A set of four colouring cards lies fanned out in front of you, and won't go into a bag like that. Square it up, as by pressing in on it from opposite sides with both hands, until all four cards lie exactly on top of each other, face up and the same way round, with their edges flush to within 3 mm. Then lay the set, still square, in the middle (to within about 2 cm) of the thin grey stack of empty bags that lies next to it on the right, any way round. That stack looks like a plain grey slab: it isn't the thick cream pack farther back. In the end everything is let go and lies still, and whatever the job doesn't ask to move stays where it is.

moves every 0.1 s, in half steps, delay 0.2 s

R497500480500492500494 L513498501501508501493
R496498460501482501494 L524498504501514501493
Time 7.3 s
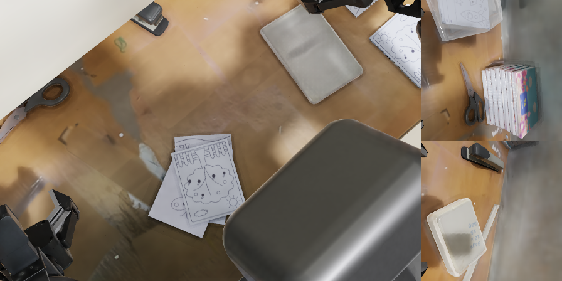C576 R538726377432557547556499583107e612719284 L434730284455560566583502555107e497722187

R493502429502468504480 L544502503504526501480
R491510408502458504483 L557504507506536503483e470450407
R491522391500450503470e585434457 L565518504504542501470e457434400
R490528383500444503478e587428476 L565524504504546501479
R490538383499442501468 L565532507503546500468
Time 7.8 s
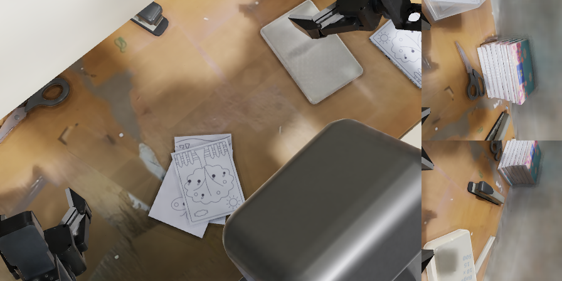C576 R534726361419552528531498595085e620713277 L444729287469555578593501536084e493715175

R485542383496442504478 L565536510504546498478
R482542386496442504468 L565538513506548500468
R479544389496442504478 L563542513506548500478
R475546390496442504468 L561542517506548497468
R472546390496442504478 L558542520506546497478
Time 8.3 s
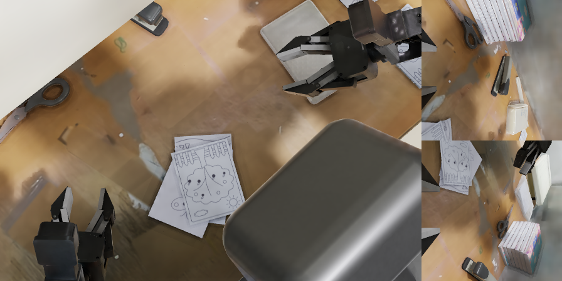C576 R530733331414548482479499598039e634702278 L460735290505549587600501493038e481703162

R469546390494442506482 L556542523506546497482
R469546390494440506491 L557544524507548496492
R473540407496448504500 L547538523506542497500
R476534424496458504500 L539534520504534498500
R482524449497472503500 L526520514504522498500
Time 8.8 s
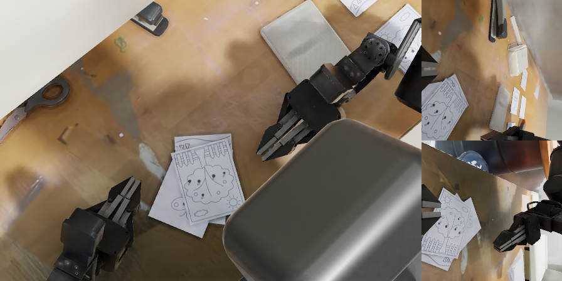C576 R523745303433543439433500574004e632705292 L476745295543543580588500453003e468705168

R488514469499482501500 L516514510501512499500
R494506486500492500500 L507506504500506500500
R498502496
hold
hold
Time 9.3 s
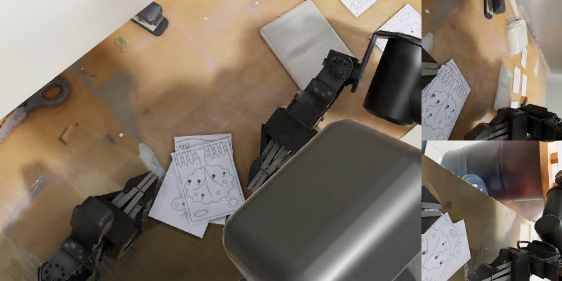C576 R520749294445541427420500560002e626710298 L481749298554541573580500440002e465708175

hold
R496512504 L499514504
R492524509 L497526509
R489534509 L499534510
R489536509 L499536510
R492530506 L499532507
R494524506 L499524504
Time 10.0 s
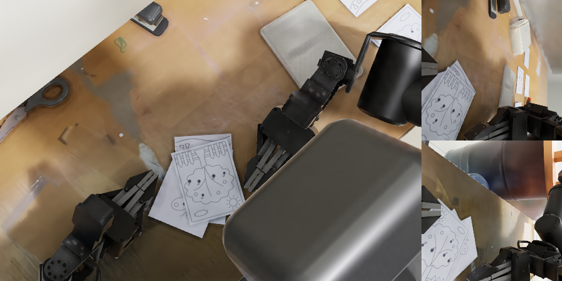C576 R518755295445541427420500560002e624712299 L480755300555541573580500440002e466711177

R497518503 L500516503
R499514501 L500516500
R500512500 L500514497
R503512500 L500514494
R503512500 L500514494
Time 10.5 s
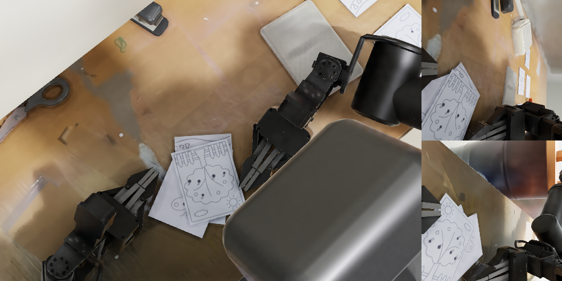C576 R517758296444540427420499560002e621713299 L480757301555539574580501440002e467712179

R503512500 L500514494
R503512500 L500514494
R503512500 L500514494
R503512500 L500514494
R503512500 L500514494
R497506500 L506506494
R492498500 L514500494
R483498503 L524500492
R476500502 L530500495
R475500501 L528500497
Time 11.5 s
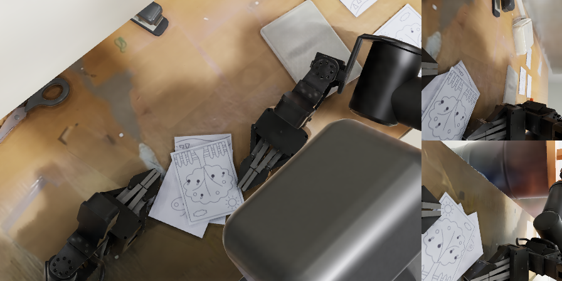C576 R516758296445541427420500561002e620714299 L482757300555541573580501440002e467712179

R477500500 L527500498
R486500500 L518500498
R490500502500500500505 L517500497
R500498500499500501506 L510500496500502497505
R507496501499502501506 L503498497498502496505
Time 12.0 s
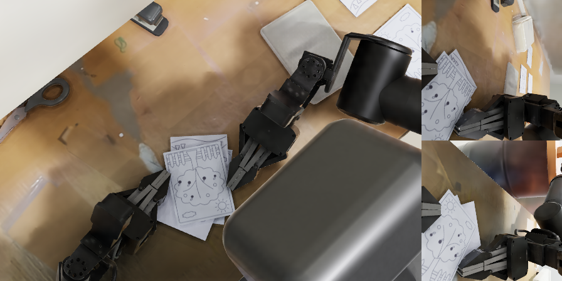C576 R512758296446541427420500560001e618716300 L485757300553542574581502441001e469712178

R506484506499498501506 L503486491500498494505
R502476513500494503505 L501476487501494499505
R487476531500482503505 L511476469504480498506
R476478549497472503505 L522478451506468497506
R463484562496468504505 L535490437503464494506
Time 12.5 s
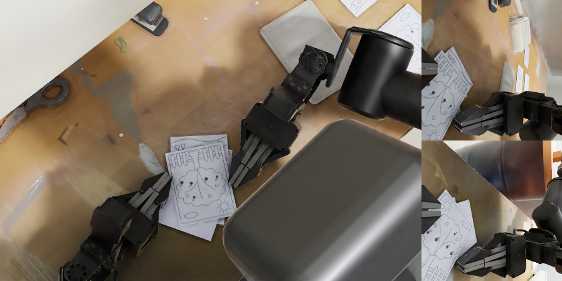C576 R513755297449539424417501556003e616716303 L486754298551540576583501444001e471710174

R460492562496466504500 L535496434504462496500
R459500563494466503500e397494593 L538502434506462494500
R458502565494466503500e390482591 L540508433506462494500
R467514560497468500500 L533518440504466496500
R466518550496474502500 L530528446501470496500
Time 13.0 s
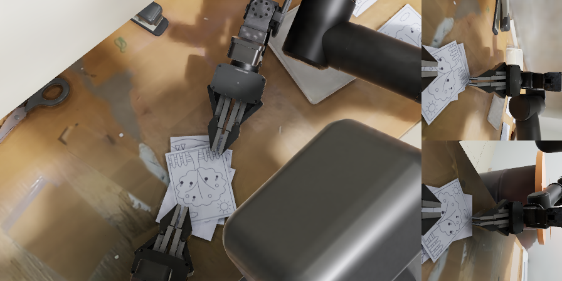C576 R506753313476533409403501525006e592717322 L493751283520532593598502478006e488699157

R475522532496484502500 L520530464500480497500
R488526521501492499500 L515530478500490497500
R494516494501492499500 L504516504
R497504477500490500500 L503506523
R498500470500492500500e499488516 L501500534
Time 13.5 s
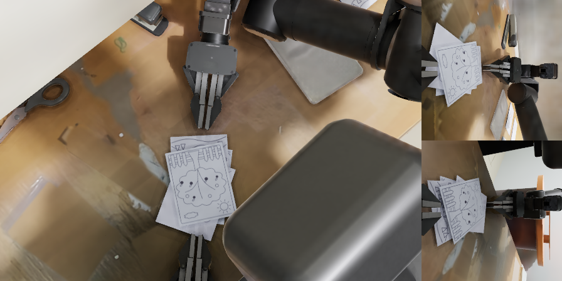C576 R501758319489531406401500512006e575712334 L498757276507531595600500493006e499695153

R498500468500494500500e505486518 L502500535
R504502482501494499515 L500500523500500500514
R501500490500496500515 L500500511500500500514
R500500494500498500522 L500500506500500500522
R498500493500500500515e502486518 L502500507499500499515
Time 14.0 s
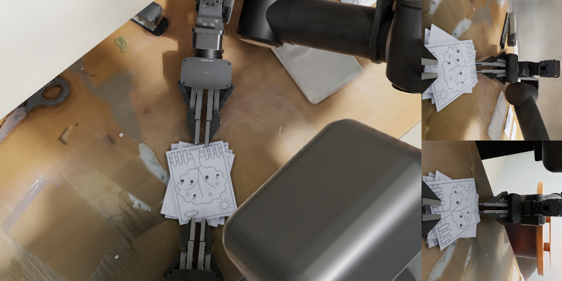C576 R500758314493531405400500507018e574710336 L498757282506530595600500493017e501699156

R498500490500500500521e503482523 L500502508497500500521
R506504494503498500514 L499502510500500500514
R503502491501498501514 L500502508500500500514
R501500493500498500508 L500502508500500500508
R507502493500512500505e531488516 L496500507500512500505
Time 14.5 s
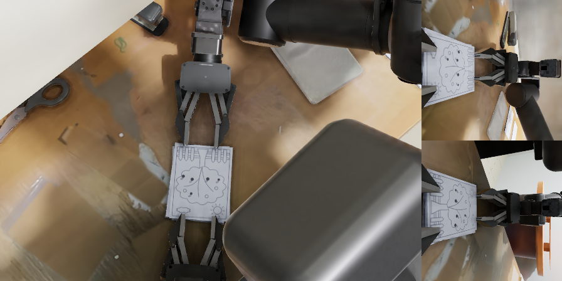C576 R500758312493531405400500507045e576708339 L498758284507531595600500493045e500700157

R513502493500524500500e564484520 L489500506500524500500
R510502493499504499500 L492500503499508501500
R501502493499482499500 L501502501499484501500
R496500496500490500500 L503500500500490500500
R501502496500506500500 L499500499500506500500
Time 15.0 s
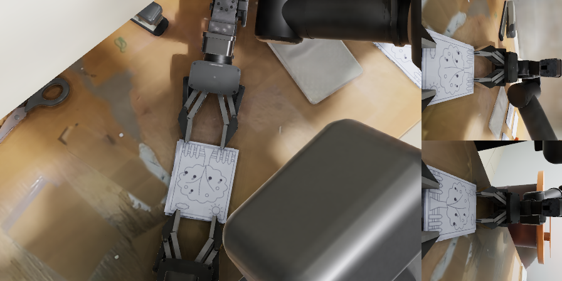C576 R501758312489531406401500512051e581707341 L498758285510531595599500489051e496701158

R506500500500506500500 L493498496500508500500
R506496503e503488511 L494496492
R503496503500500500528e499488513 L496496496500500500528
R501500501501500499528 L499498501500500500528
R498504490500500500540 L499502510500500500540
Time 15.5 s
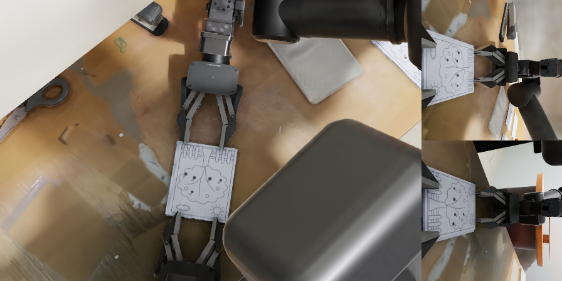C576 R501757312486531406401500514055e579706341 L498757284513531594599500486055e497701158

R498506484500500500533 L500506517500498500533
R498504487500498500523 L500504511500498500523
R500500494500498500509 L500502503500500500509
hold
hold
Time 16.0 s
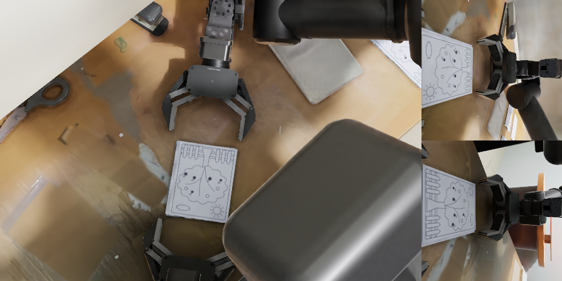C576 R501758311487531406401500514106e579706342 L498758286513531594599500486106e498702159

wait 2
R507500496500492500500 L497500503500490500500
R511500491500482500500 L496500507500482500500
R502500483499486501500 L505500513499486499500
R494500477499492501500 L506500520499492499500
R498502470 L502498532
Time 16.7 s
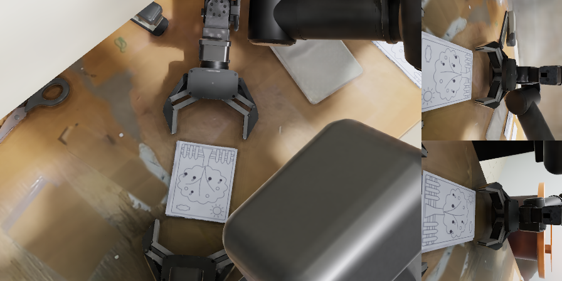C576 R502758309494531405400500506107e578706342 L497758288505531595600500494107e500703160

R499502463500502500500e510494507 L498500540503502500500
R497504469500514500500e528492508 L502500532501514501500
R497506483501520499500 L509504520500522500500
R495506485499518499500 L507504515500520500500
R497508483499514499500 L507508515500514500500
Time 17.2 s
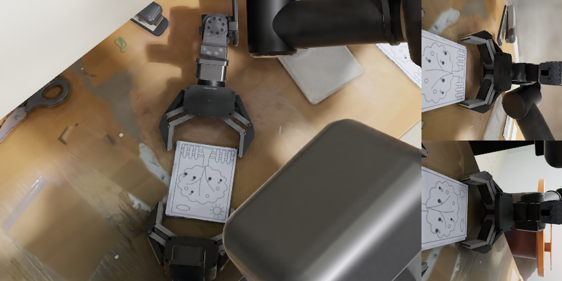C576 R500759302487531406401500513107e580706342 L499759295513531594599500487107e500707164

R500506494500508500495 L503506506500506500495
R504500507500502500495 L498502493500502500495
R502500513500500500491 L498500487500500500491
R502500516500500500494 L497502486500500500493
R502502516500502500491 L498502484499500499491
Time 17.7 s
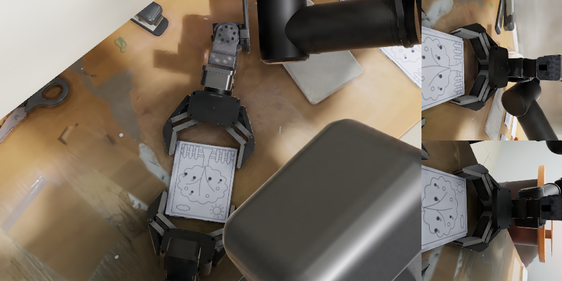C576 R500760301482531407402500519103e584706342 L499759296518530593598500481102e496709166

R502502516500502500493 L497504483497500500494
R500504508500500500489 L498506490499500501489
R500504503501500499492 L500506497499500501491
R499506501501502499493 L499506499497500500492
R500506503501502499493 L499506499497500500492
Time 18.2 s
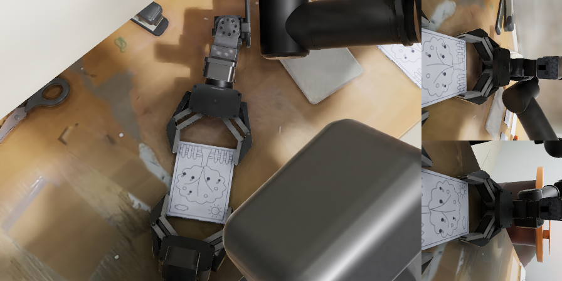C576 R501759303482530406402500519093e583705342 L499759293518530594598500481093e496707164

R500504503501502499493 L499506499499500499492
R499504501 L500506497
R499504501 L500506497
R500504500 L500506497
R500504500 L500506497
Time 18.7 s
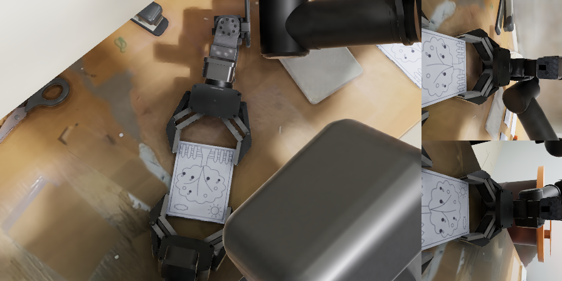C576 R501759303482531407402500519093e583705342 L499759293519530594598500480093e496707164

R499504501 L500506497
R499504501 L500504497499500501514
R500504500 L500504497499500501514
R501498501 L497500483499500499511
R503490503 L495494470
R510476510500516500490 L491482461
R514466517499530501490 L491470458
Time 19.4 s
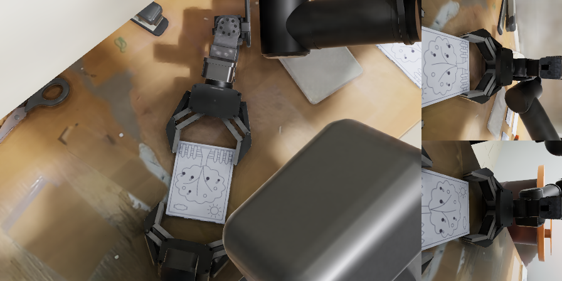C576 R501759303482531407402500519093e586704343 L499759291519531593598499480106e495706163

R535468530500548500504 L491460461
R543468539500562500500 L494458466
R558480544499568499490 L494462477
R559488543499572499490 L494468486
R563496541497574497504 L497480494
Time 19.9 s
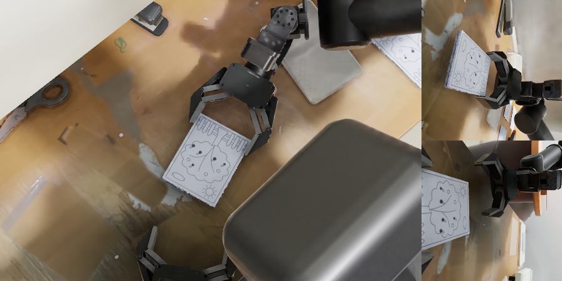C576 R506751312445531423418499558093e608694344 L497753282519531593598499480107e493697155

R563500541497574497500e583432471 L499490499
R563504541497572497490e563444475 L499494501
R563504541496574499490 L497494503
R564506540496574499504 L499494504
R566506538497572497500 L499494504
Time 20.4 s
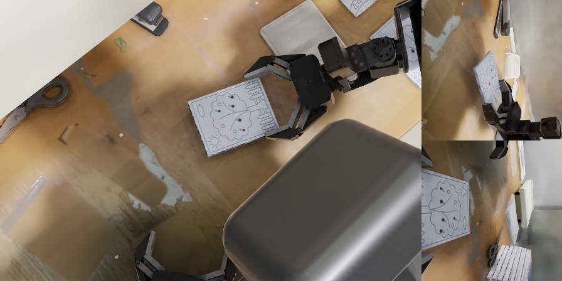C576 R521749328406530484482499598093e631677339 L497750280519531593598499480107e492694153

R566504538497572497490 L497494503
R564502540497574500490 L499496501
R563506538496572502504
R563510538496574502500
R554514533497564500490
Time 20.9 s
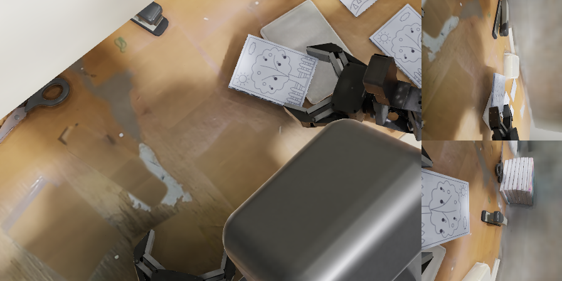C576 R536750340415530542544499590093e635675335 L496750280519531593598499480107e492694153

R543518527497554500490
R529520522499538501504
R520524514499526501500e502536466
R513520510500516500490e502526472
R509518503500508500490
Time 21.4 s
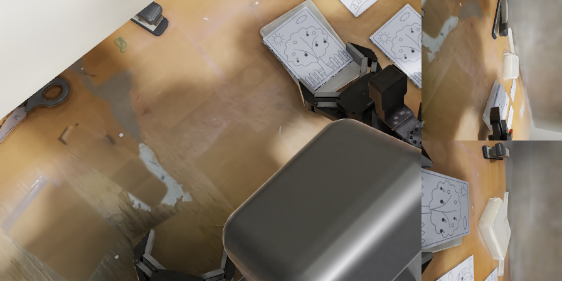C576 R548754349445531578582500557093e636685327 L496750280519531593598499480107e492694153

R503514503500502500504
R501510501
R500504500500500500490
hold
R500500500500502500504
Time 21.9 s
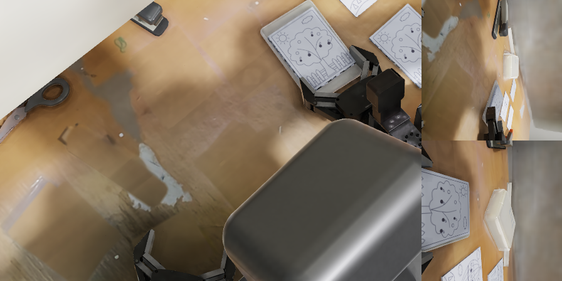C576 R549757349448531580584500555093e636688324 L496750280519531593598499480107e492694153

hold
R499500501499500501490
hold
R501500501500500500504
hold
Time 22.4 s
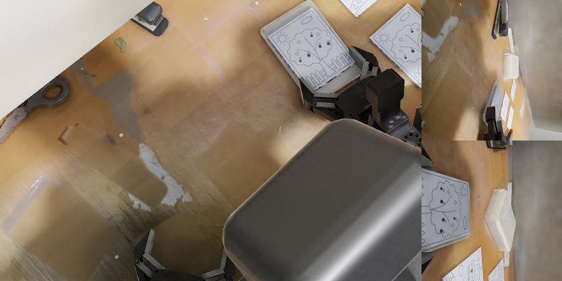C576 R549757349448531580584500555093e636688324 L496750280519531593598499480107e492694153

R501500501500500500515
R501500499500500500515
R501498499500500500512
R501496499
R504482493
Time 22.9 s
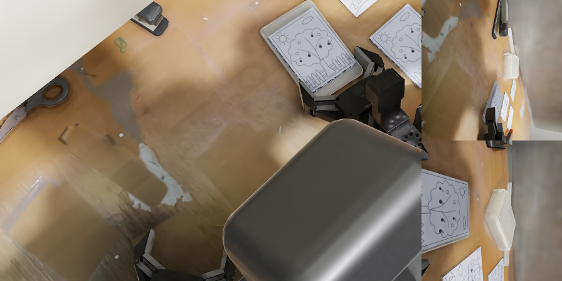C576 R549757349448531580584500554105e636688324 L496750280519531593598499480107e492694153

R507468487
R515454473
R522444463
R523454461
R520464464
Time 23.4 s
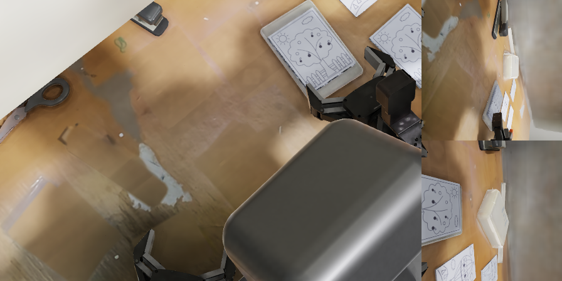C576 R552748345448530580584500554107e638683326 L496750280519531593598499480107e492694153

R512482479
R504496490e508496491
Re507500490
hold
hold
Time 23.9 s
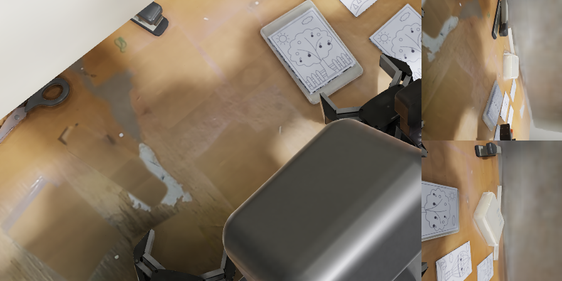C576 R555743341448531580584500555107e639678327 L496750280519531593598499480107e492694153

hold
hold
hold
hold
hold
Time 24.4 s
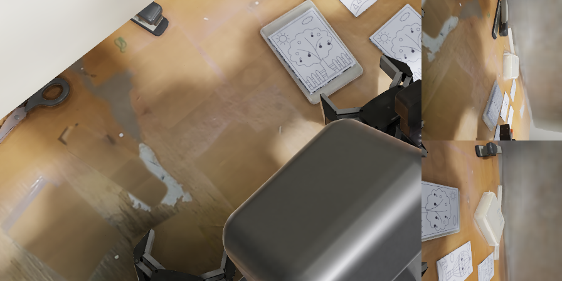C576 R555743340448531580584500555107e640678327 L496750280519531593598499480107e492694153

hold
hold
hold
hold
hold
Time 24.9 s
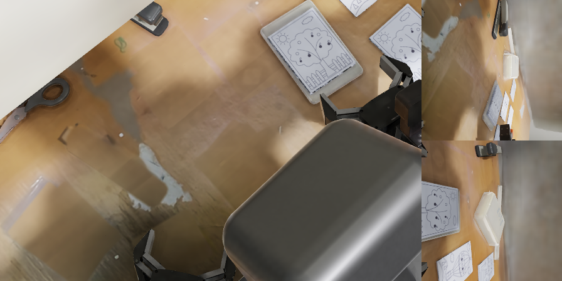C576 R555743340448531580584500555107e640678327 L496750280519531593598499480107e492694153

hold
hold
hold
hold
hold
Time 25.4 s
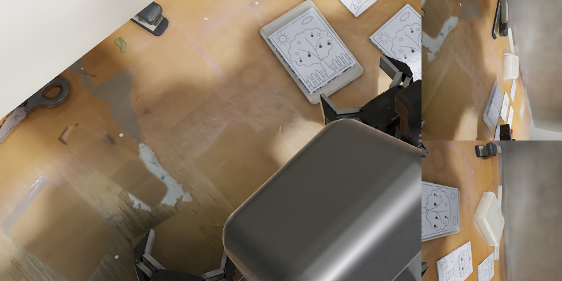C576 R555743340448531580584500555107e640678327 L496750280519531593598499480107e492694153

done
